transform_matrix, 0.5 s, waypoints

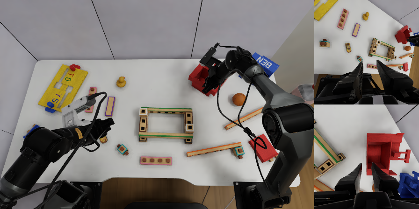R 431 -182 108, 17 20 -97, 77 -64 0, 29. L 194 208 242, 40 -23 -89, 32 -87 37, 38. Camera 12 8 854, 40 3 -92, 0 -100 -4
right matrix: 0.619 0.768 0.167 0.431 0.741 -0.641 0.202 -0.182 0.262 -0.001 -0.965 0.108; gripper: 0.029
left matrix: 0.858 0.322 0.401 0.194 0.433 -0.872 -0.228 0.208 0.277 0.369 -0.887 0.242; gripper: 0.038

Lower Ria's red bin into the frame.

right matrix: 0.617 0.769 0.167 0.439 0.741 -0.639 0.204 -0.176 0.264 -0.002 -0.965 0.068; gripper: 0.028
left matrix: 0.858 0.322 0.401 0.194 0.434 -0.872 -0.228 0.208 0.277 0.369 -0.887 0.242
